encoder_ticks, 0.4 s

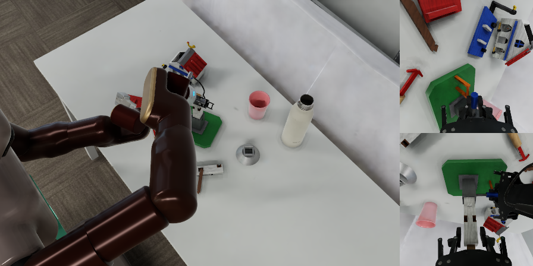R joints 106 8 -116 -69 -39 -36 32, 570 43 165, 44 23 -87, -47 88 0, 36. L joints -24 1 33 -93 -91 -56 65, 539 97 70, 71 13 -69, 62 34 71, 13. Camera 154 -519 1218, 30 39 -87, 80 -60 0
3255,2140,726,1263,1604,1640,2407,36,1776,2058,2427,995,1016,1413,2783,13

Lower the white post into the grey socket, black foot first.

3255,2140,726,1263,1604,1640,2407,37,1759,2053,2440,1009,1050,1397,2820,0
